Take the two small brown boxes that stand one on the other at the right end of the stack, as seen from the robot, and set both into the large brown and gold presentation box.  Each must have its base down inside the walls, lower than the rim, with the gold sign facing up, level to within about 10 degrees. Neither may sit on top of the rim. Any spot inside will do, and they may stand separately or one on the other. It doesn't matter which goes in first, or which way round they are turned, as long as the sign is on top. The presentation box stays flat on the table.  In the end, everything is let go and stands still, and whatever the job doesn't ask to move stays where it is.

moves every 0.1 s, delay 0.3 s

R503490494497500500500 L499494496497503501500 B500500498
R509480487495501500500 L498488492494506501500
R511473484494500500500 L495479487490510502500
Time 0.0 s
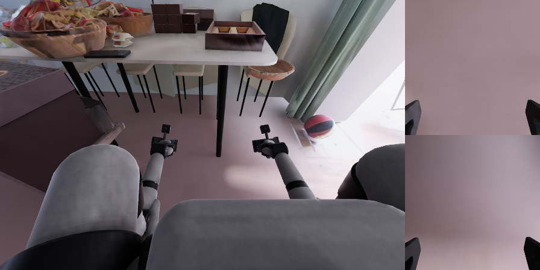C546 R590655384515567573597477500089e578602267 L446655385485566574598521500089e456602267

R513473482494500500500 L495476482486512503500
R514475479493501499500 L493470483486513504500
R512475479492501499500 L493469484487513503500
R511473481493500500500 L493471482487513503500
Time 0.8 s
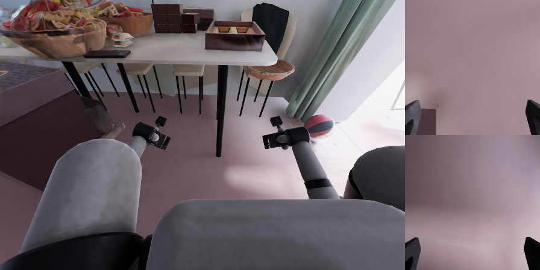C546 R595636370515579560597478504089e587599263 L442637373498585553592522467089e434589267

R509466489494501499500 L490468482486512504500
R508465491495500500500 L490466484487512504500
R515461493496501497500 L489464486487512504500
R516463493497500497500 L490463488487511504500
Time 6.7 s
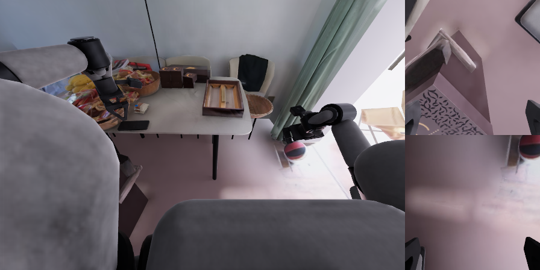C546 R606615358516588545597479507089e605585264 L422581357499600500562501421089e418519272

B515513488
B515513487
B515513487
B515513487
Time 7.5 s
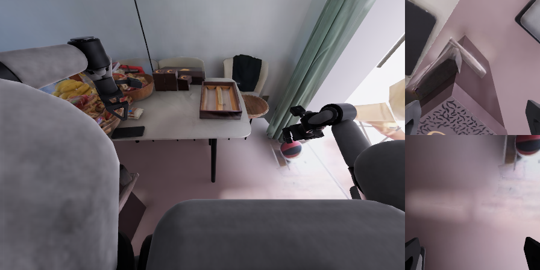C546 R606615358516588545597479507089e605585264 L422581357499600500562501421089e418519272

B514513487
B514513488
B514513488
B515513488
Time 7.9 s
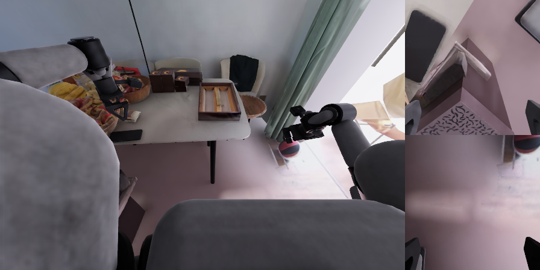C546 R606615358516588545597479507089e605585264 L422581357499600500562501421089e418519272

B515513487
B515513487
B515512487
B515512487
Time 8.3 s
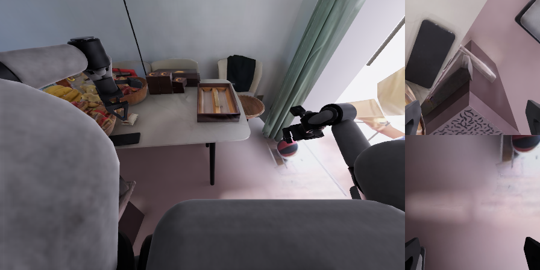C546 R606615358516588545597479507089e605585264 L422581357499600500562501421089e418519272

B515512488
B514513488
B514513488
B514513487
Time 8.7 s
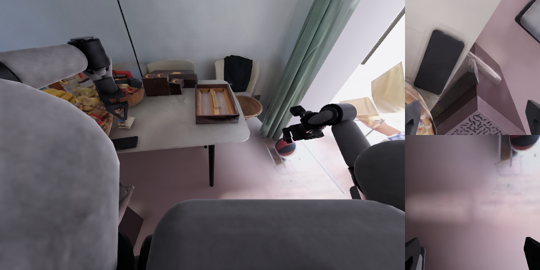C546 R606615358516588545597479507089e605585264 L422581357499600500562501421089e418519272

B515513487
B515513487
B515513487
B515513487
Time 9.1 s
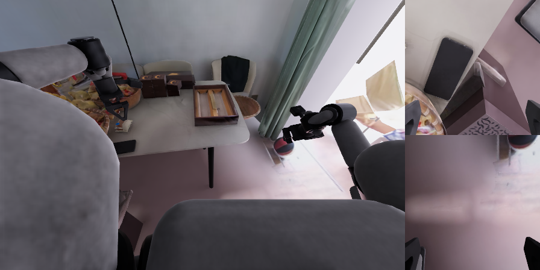C546 R606615358516588545597479507089e605585264 L422581357499600500562501421089e418519272

B515512487
B514512488
B514512488
B514513488
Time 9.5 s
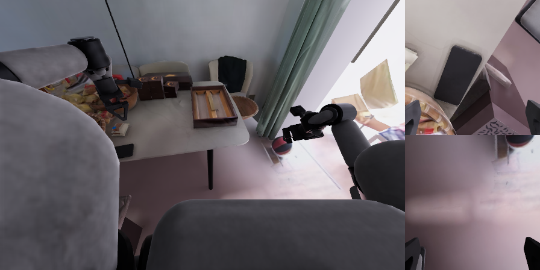C546 R606615358516588545597479507089e605585264 L422581357499600500562501421089e418519272

B515513487
B515513487
B515513487
B514513487
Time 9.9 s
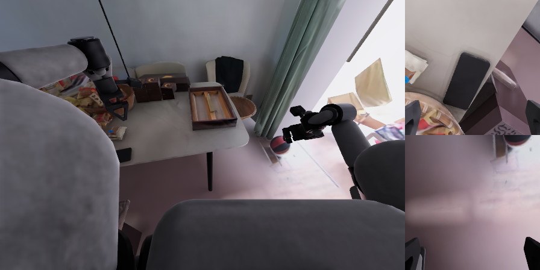C546 R606615358516588545597479507089e605585264 L422581357499600500562501421089e418519272

B514513488
B514513488
B515512488
B515512487
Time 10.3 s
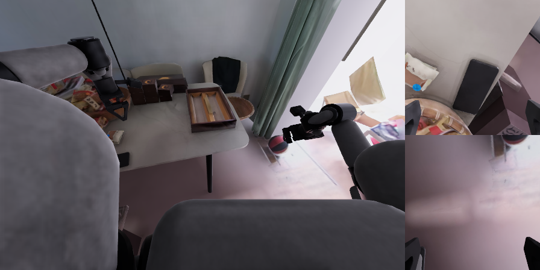C546 R606615358516588545597479507089e605585264 L422581357499600500562501421089e418519272

B515512487
B514513487
B514513487
B514513488
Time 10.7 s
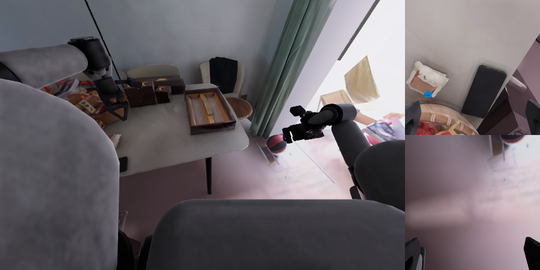C546 R606615358516588545597479507089e605585264 L422581357499600500562501421089e418519272

B514513488
B515513488
B515513487
B515513487
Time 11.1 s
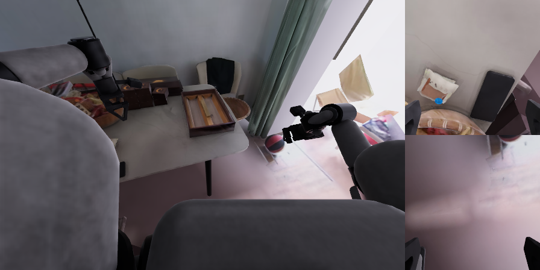C546 R606615358516588545597479507089e605585264 L422581357499600500562501421089e418519272

B514513487
B514513488
B514513488
B514512487
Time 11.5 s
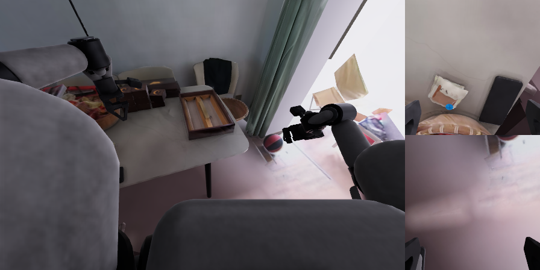C546 R606615358516588545597479507089e605585264 L422581357499600500562501421089e418519272

B514512487
B514512487
B514513487
B515513488
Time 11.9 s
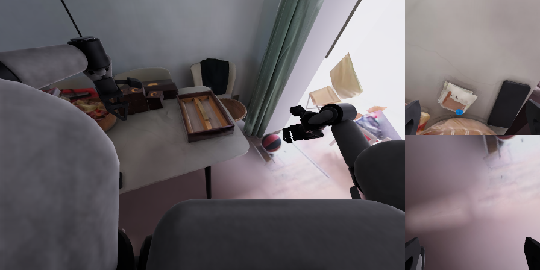C546 R606615358516588545597479507089e605585264 L422581357499600500562501421089e418519272

B515513488
B515513488
B514513487
B514513487
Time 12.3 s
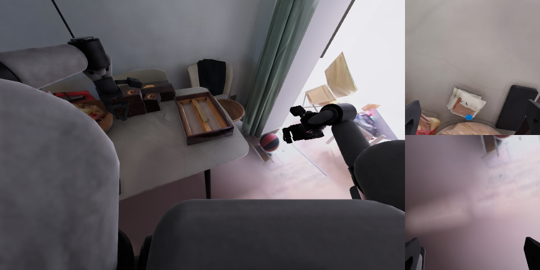C546 R606615358516588545597479507089e605585264 L422581357499600500562501421089e418519272

B514513487
B514513487
B514513487
B514513487
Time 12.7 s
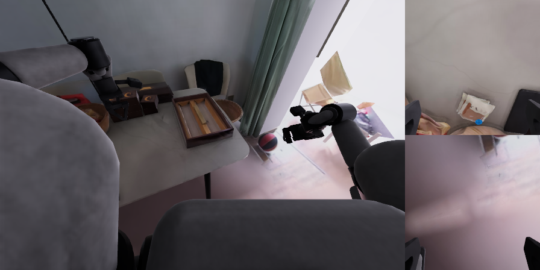C546 R606615358516588545597479507089e605585264 L422581357499600500562501421089e418519272

B514513488
B514513488
B515513488
B515513487
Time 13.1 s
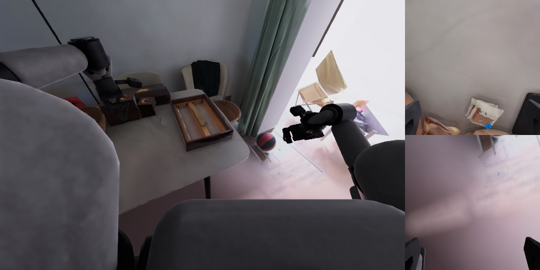C546 R606615358516588545597479507089e605585264 L422581357499600500562501421089e418519272

B515513487
B514512487
B514512488
B514512488
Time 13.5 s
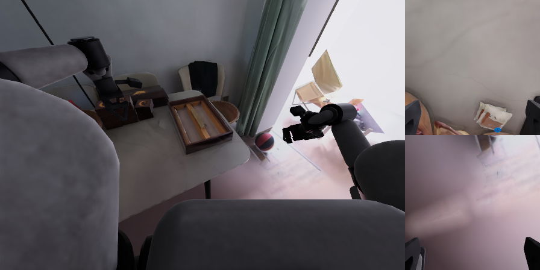C546 R606615358516588545597479507089e605585264 L422581357499600500562501421089e418519271

B514513488
B514513487
B514513487
B514513487
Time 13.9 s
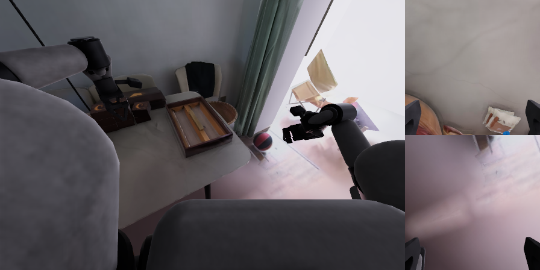C546 R606615358516588545597479507089e605585264 L422581357499600500562501421089e418519272

B514513487
B514513488
B514513488
B514513488
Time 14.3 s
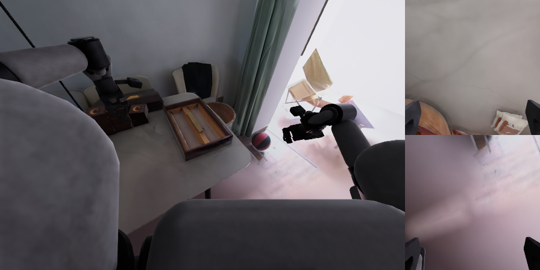C546 R606615358516588545597479507089e605585264 L422581357499600500562501421089e418519272

B514513487
B514513487
B514513487
B514513487
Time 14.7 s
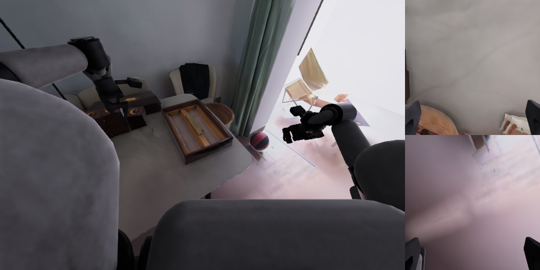C546 R606615358516588545597479507089e605585264 L422581357499600500562501421089e418519272

B514513488
B514513488
B514513488
B514512487
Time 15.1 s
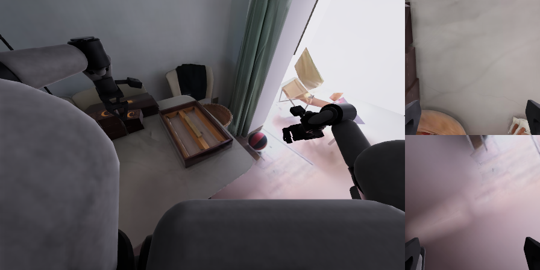C546 R606615358516588545597479507089e605585264 L422581357499600500562501421089e418519272

B514512487
B514512487
B514513487
B514513487
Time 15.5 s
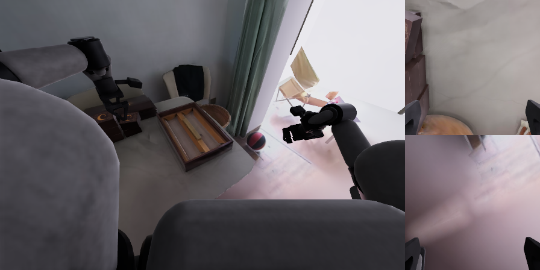C546 R606615358516588545597479507089e605585264 L422581357499600500562501421089e418519272

B514513487
B514513488
B514513488
B514513488
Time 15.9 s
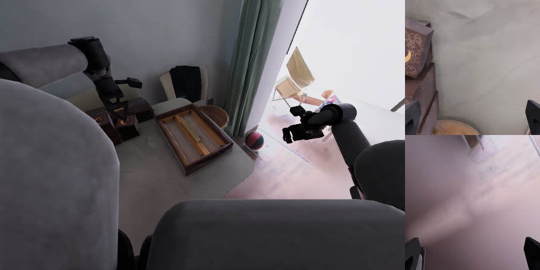C546 R606615358516588545597479507089e605585264 L422581357499600500562501421089e418519272

B514513487
B514513487
B514513487
B514513488
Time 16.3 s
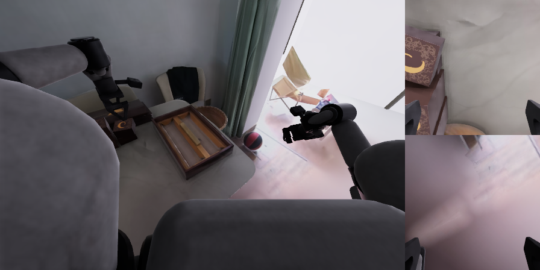C546 R606615358516588545597479507089e605585264 L422581357499600500562501421089e418519272

B514512488
B514512487
B514512487
B511509491
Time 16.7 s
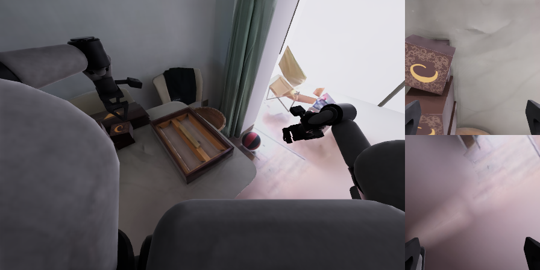C546 R606615358516588545597479507089e605585264 L422581357499600500562501421089e418519272

B507506496
hold
hold
hold
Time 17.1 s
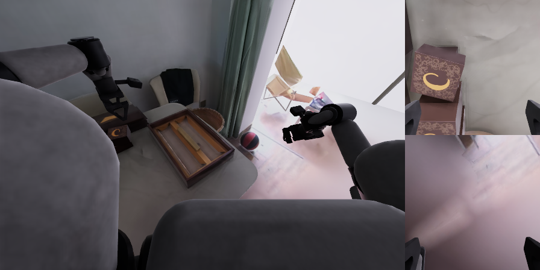C546 R606615358516588545597479507089e605585264 L422581357499600500562501421089e418520271

hold
L493505502502505501500
L486512504505509502500
L476520503507511504500
L472523503508514505500
L474523503508515505500
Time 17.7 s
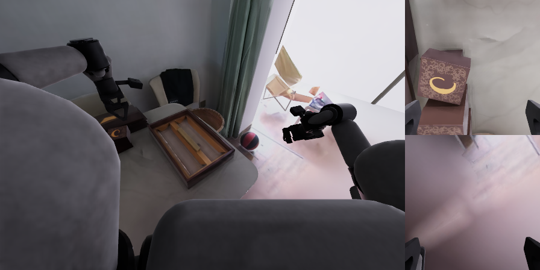C546 R606615358516588545597479507089e605585264 L420582358498600503557504418089e417520271

L478522502507514504500
L486512500504508502500
L490512499
L491512500
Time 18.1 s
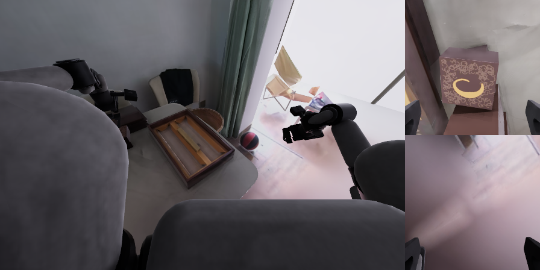C546 R606615358516588545597479507089e605585264 L411591360494599516538517409089e414522266

L493515499
L496513500
L497510501
L497508501
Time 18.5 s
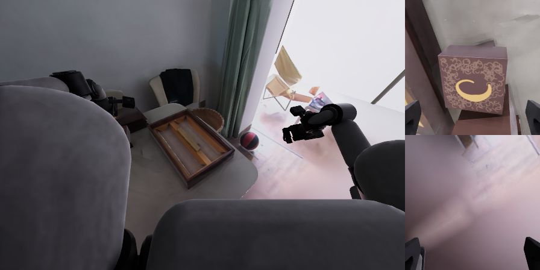C546 R606615358516588545597479507089e605585264 L408597360493598518534519408089e413523265

L497507500
L497506500
L497506501
L497506501
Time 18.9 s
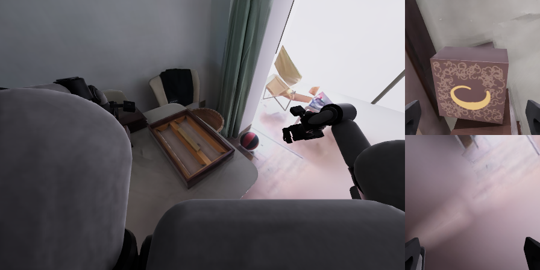C546 R606615358516588545597479507089e605585264 L407601360494598518534519408089e413525265

L497503501
L498500501
L498498501
L498498502
